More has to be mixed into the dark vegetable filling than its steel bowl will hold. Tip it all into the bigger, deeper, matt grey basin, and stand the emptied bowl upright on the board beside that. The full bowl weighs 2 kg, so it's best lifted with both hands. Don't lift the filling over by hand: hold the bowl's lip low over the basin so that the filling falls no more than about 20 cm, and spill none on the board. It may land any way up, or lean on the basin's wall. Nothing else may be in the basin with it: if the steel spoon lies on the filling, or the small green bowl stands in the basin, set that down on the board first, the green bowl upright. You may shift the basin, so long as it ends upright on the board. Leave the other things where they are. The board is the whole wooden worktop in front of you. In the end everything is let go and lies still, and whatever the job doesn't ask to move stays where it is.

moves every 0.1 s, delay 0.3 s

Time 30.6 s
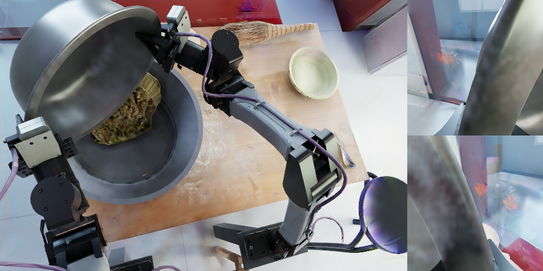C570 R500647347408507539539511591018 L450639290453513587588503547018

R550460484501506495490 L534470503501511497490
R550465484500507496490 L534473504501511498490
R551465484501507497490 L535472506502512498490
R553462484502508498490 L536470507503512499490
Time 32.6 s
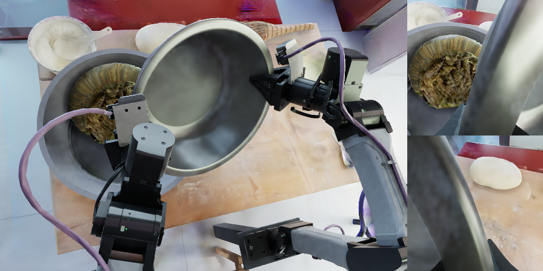C570 R568647325440564549576525560019 L500641293499566575596480518018

R546482473496510500490 L540489510498516498490
R545481473497510500490 L540489511499516497490
R544479473497511500490 L541489511499516497490
R544478472497511500490 L543489511499516496490
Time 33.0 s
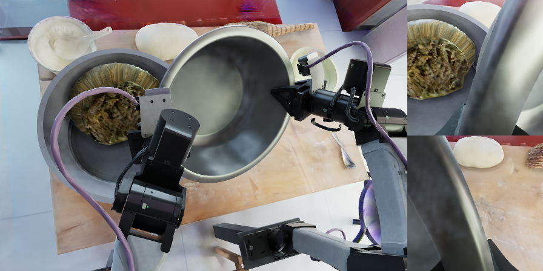C570 R583650320448571547582528549019 L511643295509574567597478511018

R543476473498511500490 L543488511499516496490
R542478472497511499490 L543492510499516495490
R541481471496511499490 L543495510498516495490
R537483473496510500490 L540497509497516495490
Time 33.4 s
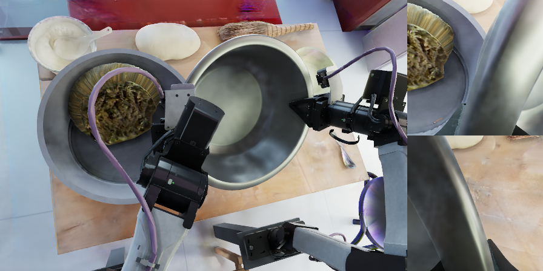C570 R597652313454578543588531537019 L523646296518580557597476504018

R534491473495510501490 L539503509496515496490
R531498475494510501490 L537509509495515496490
R527502477494509502490 L533512508495514497490
R524509477493509503490 L531517507494513497490
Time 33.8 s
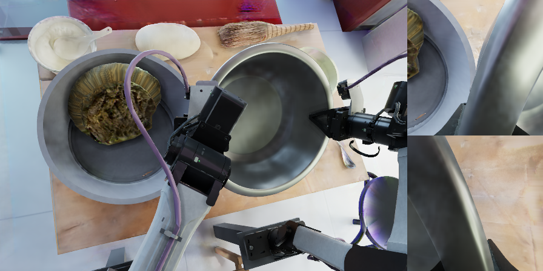C570 R610653306462583539592530525019 L535649297526585547596472497018

R521515476492509504490 L529521506493513498490
R519520476491509505490 L528525505493514499490
R512509482495507505490 L521515506497512498490
R511509483496507505490 L521516507497512498490
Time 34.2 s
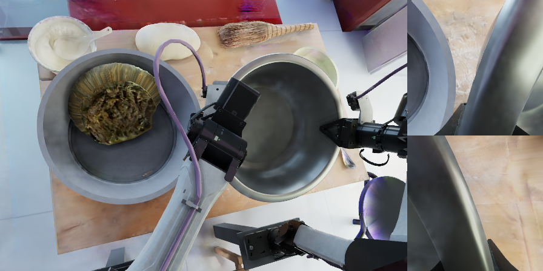C570 R620659300467588533594531514019 L544656298531589534595470492018

R511511482495508506490 L522517508497513498490
R514518479493510507490 L526523509495514498490
R516522478491510507490 L529530508493515497490
R515523477490510507490 L529531507492515497490
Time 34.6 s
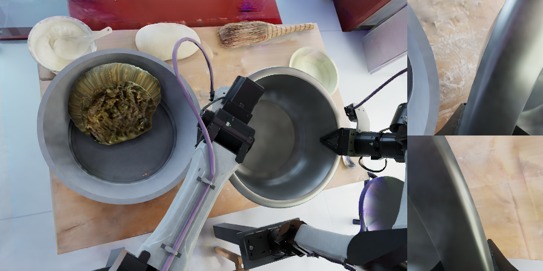C570 R626668295468592524595532504019 L550664298533592522595469490018

R513518478491510507490 L527527507493515496490
R509520478491510508490 L526528507493514496490
R506520478492510508490 L524529506494514495490
R502514481494509508490 L519522505496512495490
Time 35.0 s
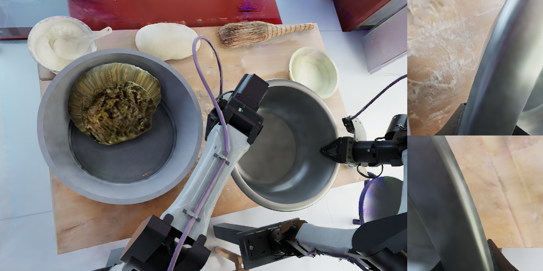C570 R633679289469594514594533493019 L558676298533594507594468487018

R498511484495507508490 L515520505497511494490
R495508488497506508490 L511516505498510493490
R492508489497506509490 L510516506499510493490
R492502491498506509490 L509510506500509493490
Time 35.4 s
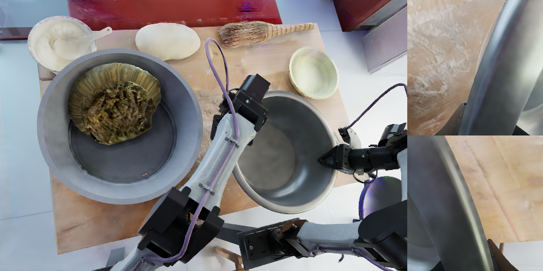C570 R638690284468595506593532484019 L564687298532595495593468484018

R491499492499506508490 L508508507501509492490
R491497493500506508490 L508506507502509492490
R489498492500506509490 L507506507502509492490
R489499492500505509490 L507508507502509492490
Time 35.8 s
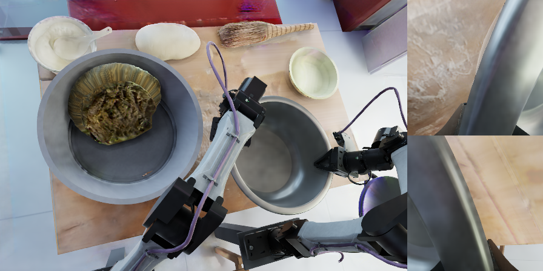C570 R639696282467594502593533481019 L564692298531595490593468485018

R489497493500505509490 L506507507503509492490
R489496494500505508490 L507507507503508491490
R490496494500505508490 L507507507503508491490
R490496494500505508490 L506507507502508492490
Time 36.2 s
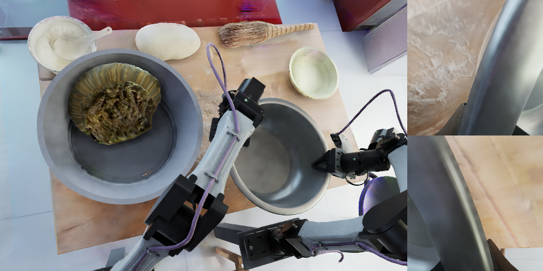C570 R639698281466594501592533480019 L564695298530595488594468484018

R489496493499505509490 L506506507502508492490
R489496493499505509490 L506506507502508492490
R489496493499505509490 L506506507502508492490
R489496493499505509490 L506506507502508492490
R489496493499505509490 L506506507502508492490
R489496493499505509490 L506506506502508492490
R489496493499505509490 L505506505503508494490
